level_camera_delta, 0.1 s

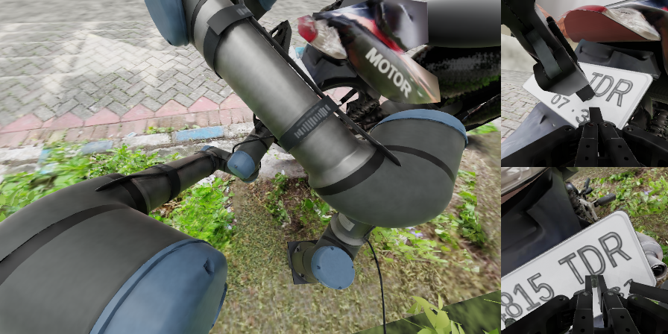R 155 289 490, 78 61 13, -16 41 -90, 9. L 146 314 445, 54 -11 83, 82 -17 -55, 0. Camera 944, 2 87 49, 100 -3 0

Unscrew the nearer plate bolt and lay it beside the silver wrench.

R500500501471478495492 L500500500500500500501
